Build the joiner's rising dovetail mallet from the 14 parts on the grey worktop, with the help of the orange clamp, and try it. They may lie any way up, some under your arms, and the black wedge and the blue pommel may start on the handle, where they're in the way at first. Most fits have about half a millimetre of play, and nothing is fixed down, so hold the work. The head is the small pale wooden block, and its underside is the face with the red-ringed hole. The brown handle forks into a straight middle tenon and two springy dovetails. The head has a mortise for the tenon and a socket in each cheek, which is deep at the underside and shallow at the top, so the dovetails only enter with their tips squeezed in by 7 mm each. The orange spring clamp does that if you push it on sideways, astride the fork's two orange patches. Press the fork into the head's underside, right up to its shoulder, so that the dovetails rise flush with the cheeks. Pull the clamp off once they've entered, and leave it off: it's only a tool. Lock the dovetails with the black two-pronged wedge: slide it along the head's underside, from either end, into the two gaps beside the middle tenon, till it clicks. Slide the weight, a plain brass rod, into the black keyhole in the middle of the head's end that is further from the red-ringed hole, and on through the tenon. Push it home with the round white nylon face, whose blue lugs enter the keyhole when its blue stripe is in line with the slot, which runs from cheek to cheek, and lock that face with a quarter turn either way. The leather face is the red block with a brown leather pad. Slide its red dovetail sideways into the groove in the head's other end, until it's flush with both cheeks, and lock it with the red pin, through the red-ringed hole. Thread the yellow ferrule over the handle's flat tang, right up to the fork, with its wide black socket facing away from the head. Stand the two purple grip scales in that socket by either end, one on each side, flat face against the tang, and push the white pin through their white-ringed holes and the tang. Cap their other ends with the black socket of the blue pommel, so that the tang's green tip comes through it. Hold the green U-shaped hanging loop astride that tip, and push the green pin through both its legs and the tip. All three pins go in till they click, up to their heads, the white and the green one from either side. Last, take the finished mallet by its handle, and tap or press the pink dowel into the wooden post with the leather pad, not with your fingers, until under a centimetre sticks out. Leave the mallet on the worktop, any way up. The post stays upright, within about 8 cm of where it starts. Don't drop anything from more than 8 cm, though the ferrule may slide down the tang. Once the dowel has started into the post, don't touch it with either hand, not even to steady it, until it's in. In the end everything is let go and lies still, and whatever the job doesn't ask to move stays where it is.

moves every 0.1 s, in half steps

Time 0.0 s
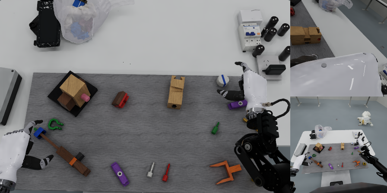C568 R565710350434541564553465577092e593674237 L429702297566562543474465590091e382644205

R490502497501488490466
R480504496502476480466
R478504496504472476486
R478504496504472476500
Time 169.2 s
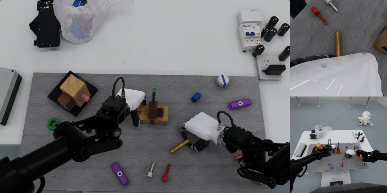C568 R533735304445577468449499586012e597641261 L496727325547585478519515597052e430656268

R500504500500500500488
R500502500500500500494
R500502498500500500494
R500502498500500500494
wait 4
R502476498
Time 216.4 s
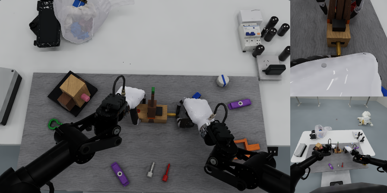C568 R525732326425565514510490599000e591662254 L495727327545586477522514597052e432663264

R479498494 L509502491
R479496492 L509502491
R479496492 L511500491
R479498492 L511500491
R479498492 L509502491
R479496492 L509502491
R479496494 L511500491
R479498494 L511500491
R479498492 L509502491
R479496492 L509502491
R479496492 L511500491
R479498492 L511500491
R479498492 L511502491
R477496490498494504500 L517498488
R475494488498492504500 L525496486497504494490
R473492488499492506500 L531494483497506492490
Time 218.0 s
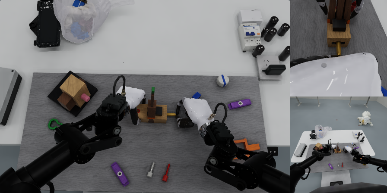C568 R524732325425565513509491599000e591662254 L496727326545586477522514596052e432663264

R473490486499490506500 L532494481497506492490
R487494493500494504500 L527492487499504494490
R494494499 L521492492499504494490
R498494500500498502500 L519492492500504496490e499490508
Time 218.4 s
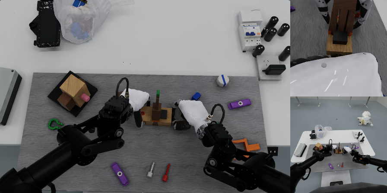C568 R521732323423563509505492600000e591662254 L499727324547585475524515596052e433663263

R496494500 L521492492499504494490e499488510
R492490501502496504500 L522488494499504494490
R492490501 L520488494499504494490
R492492501 L520490494500504496490
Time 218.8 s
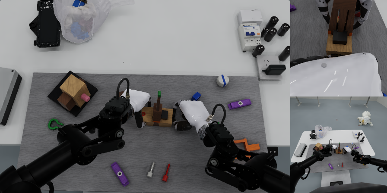C568 R522732323423563508504492600000e592662254 L500727324547585475524515596052e432662264

R490492501 L518490494500504496490
R490492503 L518490494499504494490
R490492503 L518490494499504494490
R490492501 L518490494500504496490
R490492501 L520490494500504496490
R490492501 L520490494499504494490
R492492503 L520492494499504494490
R492492503 L520492494499504494490
R490492501 L518492494499504494490
R490492501 L518490494
R490492501 L518490494
R490492501 L520492494
R490492501 L520492494
R508490501 L512496495500500500490
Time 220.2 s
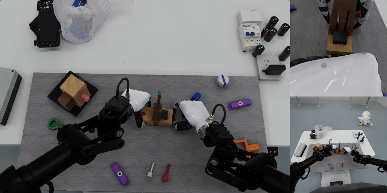C568 R522732323423563508504492600000e592662254 L500727324547585475524515596052e433662264

R522488500500500502500 L506500497500498502490
R530490501 L500504500500498504490
R524496502 L494504505
R518492500 L494502505
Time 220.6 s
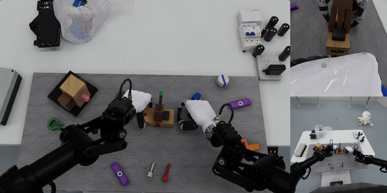C568 R526730323422562508504491600000e595660252 L501727323546585475524515596052e434662265

R514488499 L494502503
R514488501 L494502503
R512490503 L496502502e497488508
R510490503 L496502502e497486510
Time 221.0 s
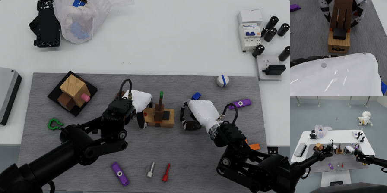C568 R528729322422562508504492600000e597659251 L501727324546585476524515596052e433661265

R510488503 L492500505
R510488503 L494502503
R510490503 L494502503
R506492501 L494502503
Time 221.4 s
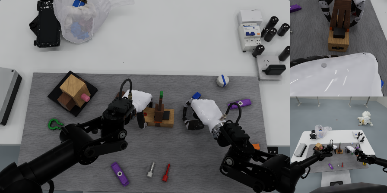C568 R530727322422562508504492600000e598658251 L501727324546585475524515596052e433660266

R502494502 L494502503
R502496504 L496502502
R502496504 L496502502
R502498504 L496502502
R502498504 L496502502
L496502502
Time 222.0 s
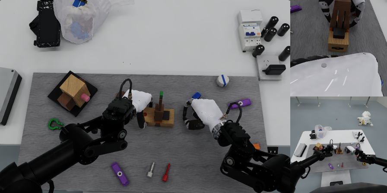C568 R530727322422562508504492600000e599658251 L501727324546585475524515596052e433660266

L496502502
L494502501
L496502500
L496502502
L496502502
L496502500
R513494505503492486540 L496502500
R525488512507486471540 L496502500
R530482515511484467536 L496502500
R529484513509482467516 L496502502
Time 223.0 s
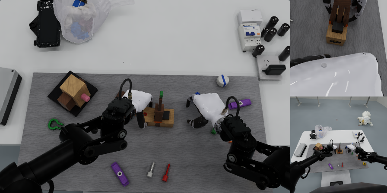C568 R535724325434575505492487599042e599652254 L501727324546585475524515596052e433660266

R530486515509484465508 L496502502
R530486517509486465500 L496502500
R526488516507486465500 L496502500
R526488518509486465500 L496502500
